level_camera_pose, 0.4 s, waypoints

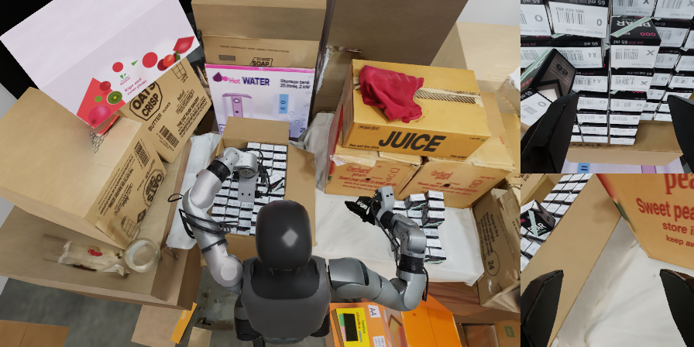R 279 904 387, -60 42 68, 78 48 40, 68. L -47 909 464, 1 98 18, -99 -1 11, 65. Camera 1077, -2 88 47, 100 2 0
R570726347440542568578548540068 L488727366501598518401499511065

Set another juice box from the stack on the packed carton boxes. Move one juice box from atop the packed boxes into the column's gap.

R614728336482552584598520508068 L501723366495599515404499473066
